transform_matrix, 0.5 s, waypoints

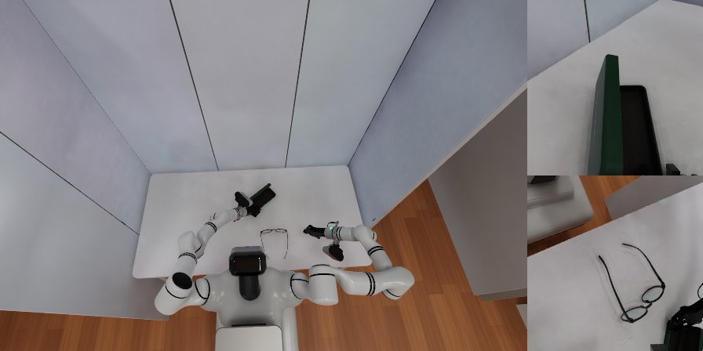R 277 -263 177, 31 58 -75, 36 66 66, 0. L 470 -34 23, 41 -53 -74, -79 -61 -1, 23. Camera -114 -33 1474, 48 -3 -88, -6 -100 0
right matrix: -0.878 0.364 0.312 0.277 0.479 0.658 0.581 -0.263 0.006 0.660 -0.752 0.177; gripper: 0.000
left matrix: 0.448 -0.794 0.412 0.470 -0.595 -0.608 -0.525 -0.034 0.667 -0.009 -0.745 0.023; gripper: 0.023

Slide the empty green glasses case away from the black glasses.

right matrix: -0.878 0.362 0.312 0.277 0.478 0.659 0.580 -0.263 0.004 0.659 -0.752 0.177
left matrix: 0.454 -0.792 0.408 0.471 -0.589 -0.610 -0.531 -0.043 0.669 0.001 -0.743 0.021; gripper: 0.024
